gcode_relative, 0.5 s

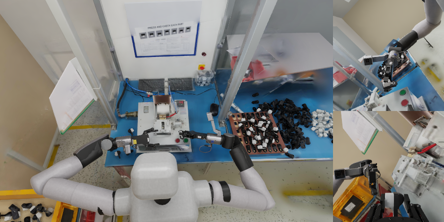R 348 -129 205, 27 96 -3, 63 -20 -75, 35. L 325 18 224, 9 -99 -10, -75 0 -66, 70. Camera -136 -25 1158, 56 -2 -83, -8 -100 -3

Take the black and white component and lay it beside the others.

T1 G91 G1 X-16.1 Y44.7 Z27.8 A10.6 B-0.3 C-0.5 S0.0
T2 G91 G1 X-0.6 Y-61.3 Z6.4 A-6.0 B1.2 C0.4 S69.8
